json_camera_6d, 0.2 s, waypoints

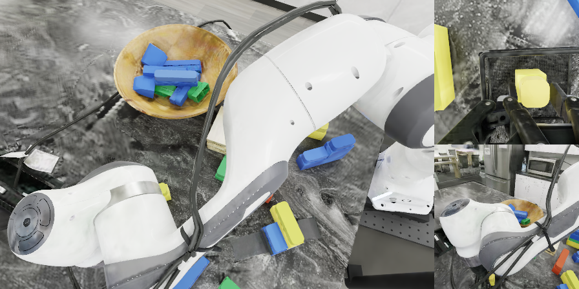R -164 232 623, 14 41 90, 25 87 -43, 43. Camera 697, 1 -45 -89
{"arm": {"position": [-0.164, 0.232, 0.623], "rotation": [0.959, -0.284, -0.024, 0.246, 0.866, -0.435], "gripper": 0.043}}

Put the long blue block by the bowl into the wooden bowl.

{"arm": {"position": [-0.163, 0.231, 0.622], "rotation": [0.959, -0.282, -0.026, 0.243, 0.867, -0.436], "gripper": 0.043}}
